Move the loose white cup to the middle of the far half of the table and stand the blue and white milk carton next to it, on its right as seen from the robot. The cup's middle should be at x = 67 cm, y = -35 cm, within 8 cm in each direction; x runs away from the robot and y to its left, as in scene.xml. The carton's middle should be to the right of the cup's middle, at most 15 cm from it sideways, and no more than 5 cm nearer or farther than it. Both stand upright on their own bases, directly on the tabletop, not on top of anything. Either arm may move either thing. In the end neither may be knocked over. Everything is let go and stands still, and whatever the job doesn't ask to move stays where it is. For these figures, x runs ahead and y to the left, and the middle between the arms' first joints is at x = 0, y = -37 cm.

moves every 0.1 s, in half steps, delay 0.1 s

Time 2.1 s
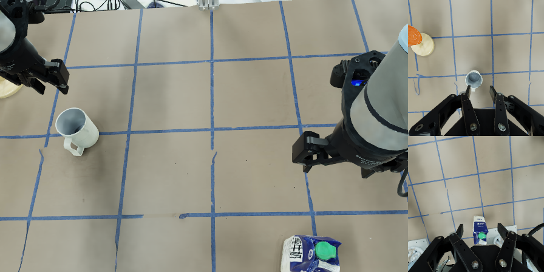C566 R544626278500600500599500485087 L404647340503600504600497494048

R488600335500510500500 L422646490491500500500
R492590371500508500500 L438620492494500499500
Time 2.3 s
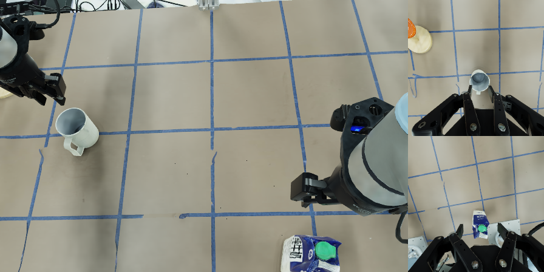C566 R543633266500600499598500482087 L398657340503600502600497494045

R495564416 L461582493
R497540451 L477550497
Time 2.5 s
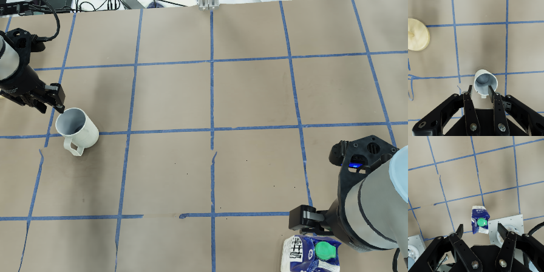C566 R542638259500600499598500481087 L395663339503600501600497494044

R498522474 L488528498
R499510488 L494514499
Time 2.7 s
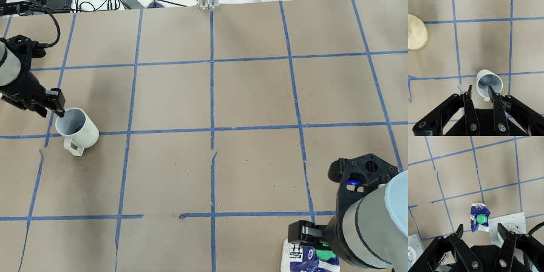C566 R542640256500600499598500480087 L394666339503600500600497494044

R498504495 L496508498
L498504499
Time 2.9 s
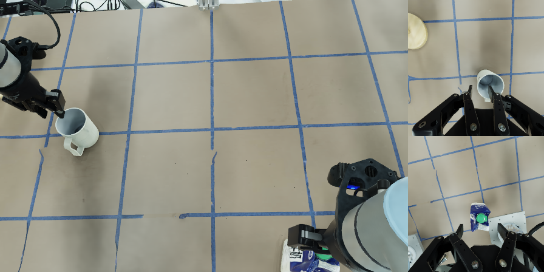C566 R542640256500600499598500480087 L394666339503600500600497494044

hold
hold
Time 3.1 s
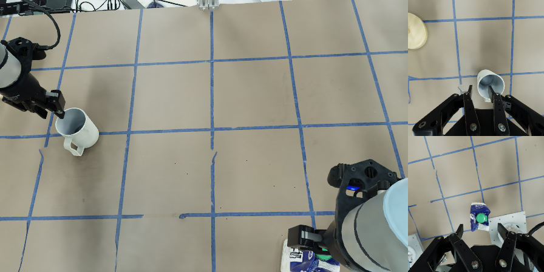C566 R542641256500600499598500480087 L393667339503600500600497494044

hold
R501516498500502500500 L499512497
R502532496500504500500 L498524495
R503550495500506500500 L497538494
R506564494500508500500 L496546491
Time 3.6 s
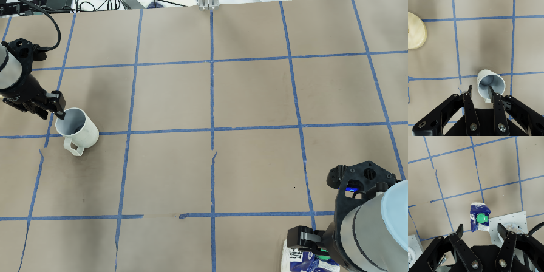C566 R542643255500600499598500479087 L393668339503600500600497494044

R505574496500508500500 L497552494
R504578497 L498556495
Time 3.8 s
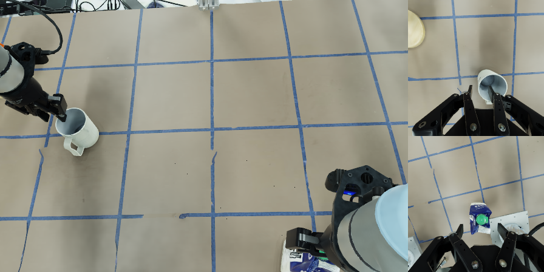C566 R542647255500600499598500478087 L393671338503600500600497494044

R503576499 L499554497
R501572498 L500552500
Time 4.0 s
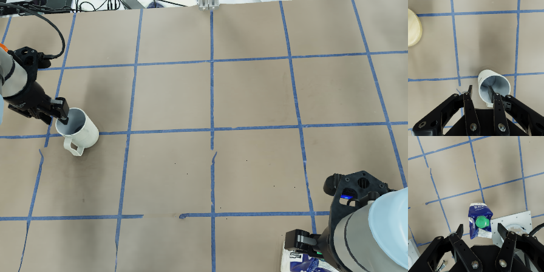C566 R543651255500600500597500477087 L393675338503600500600497494044

R501558498500500500460 L500542500500500500460
R501546498500500500460 L500534500500500500460
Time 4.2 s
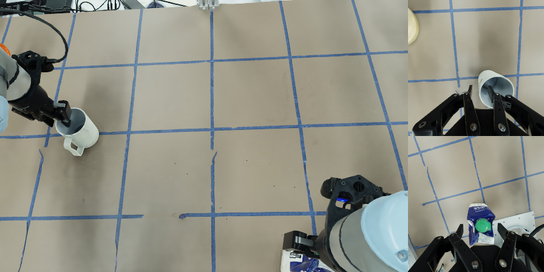C566 R543656255500600500597500476087 L393678338503600500600497494044

R500530500500500500460 L500520500500500500460
R502518501 L500512500
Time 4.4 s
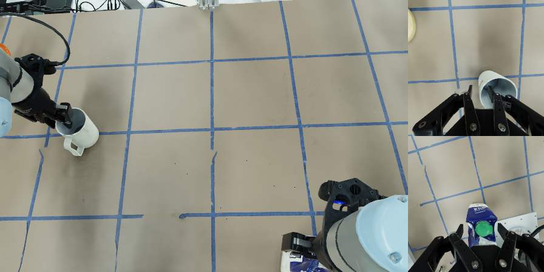C566 R543658255500600500597500476077 L393680338503600500600497494032

R502508501500500500460 L500504500500500500468
R502502501500500500460 L500500500500500500484
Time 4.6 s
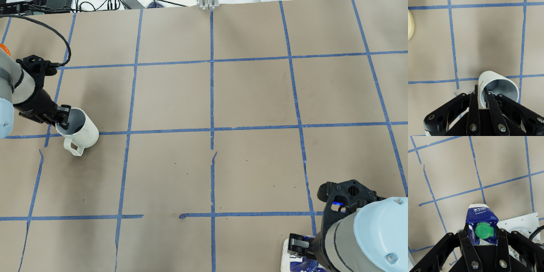C566 R543659255500600500597500476054 L393680338503600500600497494007

R501500498500500500460 L501498498500500500493
R501500498498500499460 L501496498500500500493
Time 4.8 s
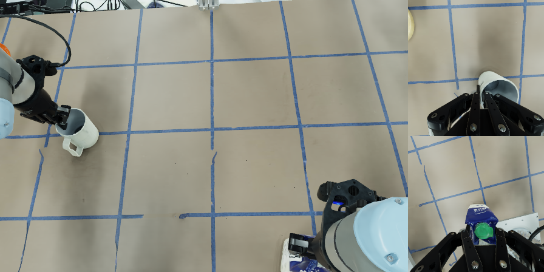C566 R543659255500600500597500476054 L393680338503600500600497494007

R501498498498500499460 L501496498500500500493
L501496498
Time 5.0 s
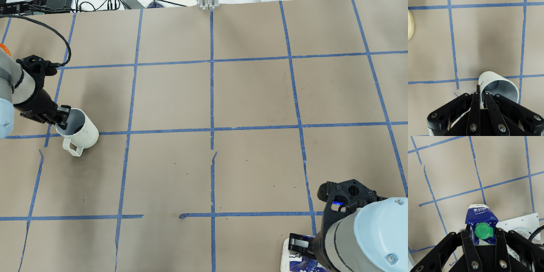C566 R543659255500600500597500476054 L393680338503600500600497494007

R501488498 L500486500
R500480500 L500476500
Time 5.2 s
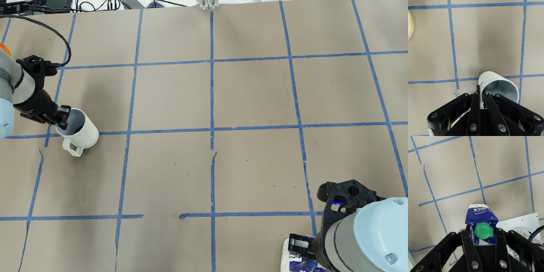C566 R543659254500600500597500476053 L393680338503600500600497494007

R500462500 L500460500
R501448503 L499444502
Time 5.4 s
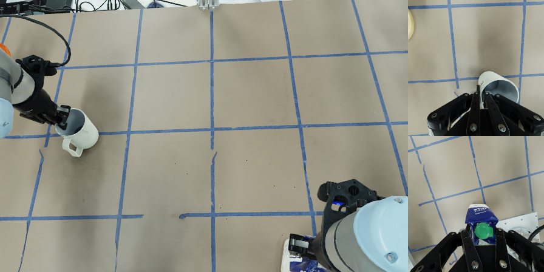C566 R543658254500600499597500476053 L393679337503600500600497494007

R501446503 L499444502
R502448501 L499446502
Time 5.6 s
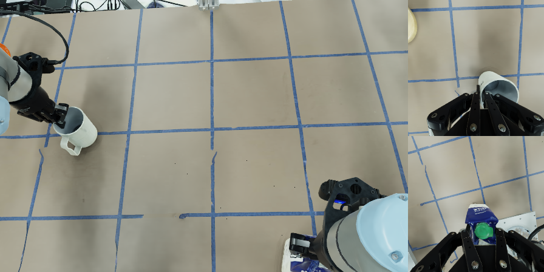C566 R543654255500600499597500476053 L393676337503600500600497494007

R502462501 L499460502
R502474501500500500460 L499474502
